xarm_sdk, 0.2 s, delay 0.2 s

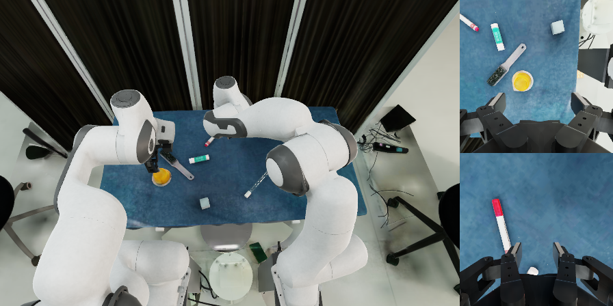R 561 20 134, 2 0 -100, -74 -68 -2, 41. L 336 252 324, 2 -1 -100, -100 -1 -2, 85. Camera -89 13 1160, 47 -1 -88, -1 -100 1
right.set_servo_cartesian([561.1, 19.7, 133.5, -179.1, -0.5, -47.4])
right.set_gripper_position(414)
left.set_servo_cartesian([336.4, 252.2, 323.9, -179.0, -0.3, -89.3])
left.set_gripper_position(850)

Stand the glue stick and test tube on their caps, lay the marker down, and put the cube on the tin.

right.set_servo_cartesian([623.2, 78.9, 79.6, -180.1, 0.0, -37.5])
right.set_gripper_position(413)
